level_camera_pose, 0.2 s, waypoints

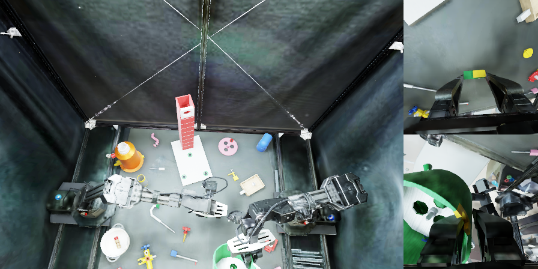R 187 904 -20, 0 80 -60, 95 18 25, 3. L 77 1143 179, 13 99 8, 98 -11 -14, 48. Camera 1226, 4 90 44, 100 -4 0
R547726245500580440595518525003 L519786295513599508598489486048

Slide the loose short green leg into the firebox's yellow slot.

R547726245500580440595518524000 L517784295515597521596491472004
